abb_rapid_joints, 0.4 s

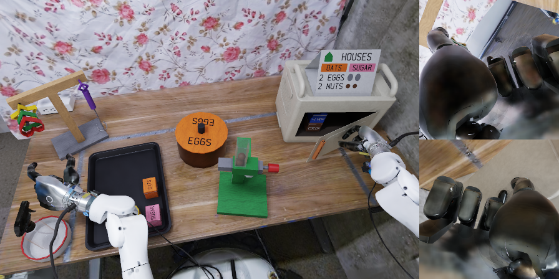R joints -77 -47 11 -126 -9 -56 4, 533 -453 136, 56 33 -76, -52 86 -1, 15, tips 3 -159 236, 4 -183 238, 9 -149 145, 31 -153 139, 49 -153 126. L joints 61 -4 -8 -109 31 37 44, 551 492 198, 94 20 -27, -21 98 0, 82, tips -42 127 229, -44 223 226, -17 158 128, 3 162 122, 21 171 111. Camera 48 100 885, 60 -10 -80, -16 -99 0
T_ROB_R: MoveAbsJ [-77.2,-47.2,11.4,-125.8,-9.0,-56.5,4.0], vmax, fine, tool0;
T_ROB_R: g_MoveTo 15.4;
T_ROB_R: Set_thumb [3.4,-158.7,235.9];
T_ROB_R: Set_index [3.8,-183.1,237.6];
T_ROB_R: Set_middle [9.1,-149.2,144.8];
T_ROB_R: Set_ring [30.7,-152.5,138.6];
T_ROB_R: Set_little [49.4,-152.6,126.0];
T_ROB_L: MoveAbsJ [60.6,-4.1,-7.7,-109.4,30.7,36.6,44.1], vmax, fine, tool0;
T_ROB_L: g_MoveTo 81.6;
T_ROB_L: Set_thumb [-42.5,126.8,229.0];
T_ROB_L: Set_index [-44.2,223.3,226.0];
T_ROB_L: Set_middle [-16.9,158.5,127.7];
T_ROB_L: Set_ring [3.2,161.9,121.9];
T_ROB_L: Set_little [20.6,170.8,110.8];

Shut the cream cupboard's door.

T_ROB_R: MoveAbsJ [-59.0,-36.1,-2.9,-119.3,-12.1,-66.9,-6.6], vmax, fine, tool0;
T_ROB_R: g_MoveTo 14.6;
T_ROB_L: g_MoveTo 83.4;
T_ROB_L: Set_thumb [-42.3,127.2,229.1];
T_ROB_L: Set_index [-44.2,223.2,226.0];
